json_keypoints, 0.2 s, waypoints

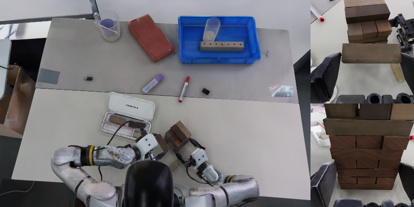R 227 -115 35, 75 64 -15, 65 -76 -1, 70. L 208 -27 129, 42 -73 -54, -86 -51 2, 69. Camera -16 -16 1086, 37 1 -93, 1 -100 0
{"right": {"points": [137.1, -192.1, 53.6, 198.2, -80.8, 36.1, 256.4, -149.3, 34.7]}, "left": {"points": [156.7, 60.6, 193.2, 169.3, -50.0, 129.9, 245.7, -4.2, 127.9]}}

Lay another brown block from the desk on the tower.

{"right": {"points": [137.1, -192.1, 53.8, 202.4, -85.8, 35.9, 252.1, -144.2, 34.9]}, "left": {"points": [156.2, 30.3, 206.8, 189.5, -74.8, 145.9, 249.6, -27.2, 145.0]}}
